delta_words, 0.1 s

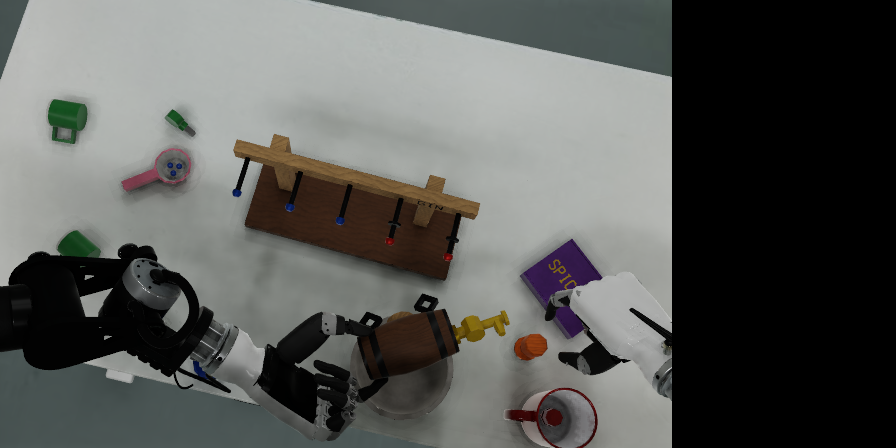R 258 916 91, -67 71 -22, -28 4 96, 38, tips -57 130 163, -65 188 181, -59 123 127, -78 125 114, -99 131 105. L 37 850 67, 91 10 40, 32 44 -84, 50, tips 5 109 197, 4 192 200, 20 129 150, 41 136 144, 62 141 138. Camera 1002, 0 97 24, 100 0 0

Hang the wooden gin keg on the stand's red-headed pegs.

R tipaway 0 open 7t500501500i500500500 L left 2 up 4 away 9 tipaway 17 cw 2 tipleft 1 close 49t500500500i500500500
